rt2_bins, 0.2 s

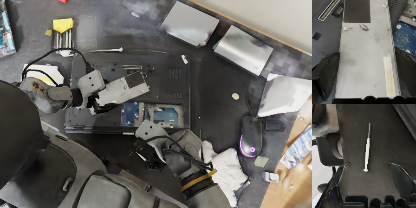R 117 -162 43, -23 35 -91, 93 -18 -30, 53. L 230 21 47, 57 -50 -65, -66 -75 0, 69. Camera 49 -197 765, 27 12 -95, 40 -92 0

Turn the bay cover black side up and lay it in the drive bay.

0 131 129 132 129 125 131 0 128 128 133 128 128 128 74
